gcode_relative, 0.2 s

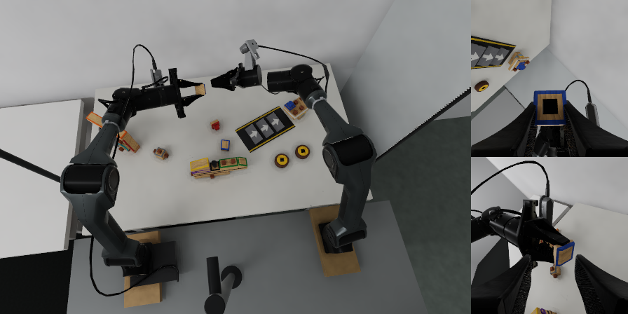R 449 9 275, 17 94 -30, 68 -33 -65, 49. L 456 76 235, 35 -88 -33, 74 4 68, 31. Camera -46 -5 908, 37 -2 -93, -9 -100 -2

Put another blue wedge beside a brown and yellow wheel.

T1 G91 G1 X-0.3 Y0.5 Z0.3 A0.0 B0.0 C0.0 S48.9
T2 G91 G1 X0.1 Y-0.3 Z-0.1 A-0.3 B0.2 C-0.1 S0.0
